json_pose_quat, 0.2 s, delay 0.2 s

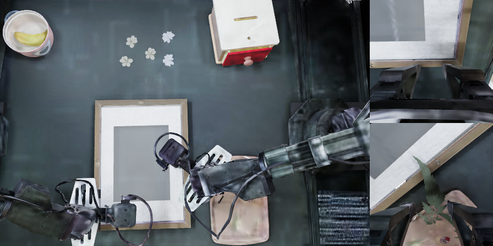R -105 -132 60, 0 -2 -100, 79 -61 1, 47. L -176 137 39, -1 -1 -100, -100 -1 1, 37. Camera -79 -55 810, 14 -4 -99, -1 -100 4
{"right": {"position": [-0.105, -0.132, 0.060], "rotation": [0.010, 0.897, 0.443, -0.006], "gripper": 0.047}, "left": {"position": [-0.176, 0.137, 0.039], "rotation": [0.009, 0.710, -0.704, 0.000], "gripper": 0.037}}

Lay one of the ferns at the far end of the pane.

{"right": {"position": [-0.082, -0.079, 0.065], "rotation": [0.002, 0.945, 0.326, -0.003], "gripper": 0.043}, "left": {"position": [-0.175, 0.138, 0.036], "rotation": [0.004, 0.712, -0.702, -0.003], "gripper": 0.036}}
